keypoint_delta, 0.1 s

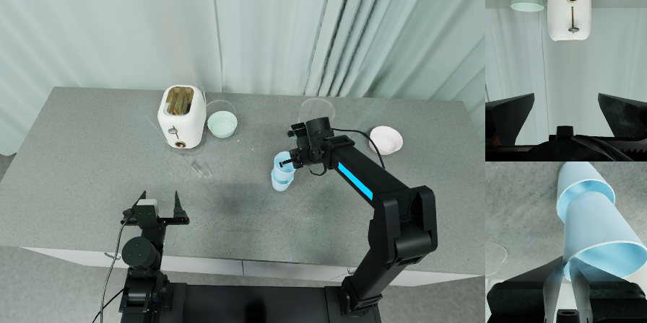R 157 757 435, -26 88 39, -93 -12 -36, 6. L -237 674 278, -1 9 100, -100 -2 -1, 83. Camera 923, -2 87 49, 100 2 0

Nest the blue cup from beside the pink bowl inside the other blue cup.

R498532501499499498509501502
